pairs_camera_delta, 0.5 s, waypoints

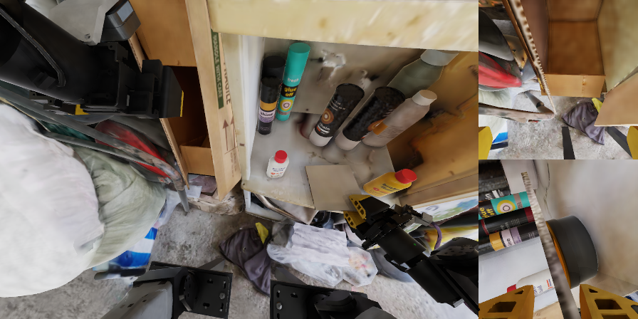R 287 111 387, -34 -59 74, 1 78 63, 28. L -149 -81 229, 11 3 99, 99 7 -11, 93. Camera 454, -6 -49 -87

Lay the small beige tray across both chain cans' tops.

R: position x=-1 y=-6 z=-5 rotation rx=+1.0 ry=+0.2 rz=-0.5 grip=-27 | L: position x=+0 y=+0 z=+0
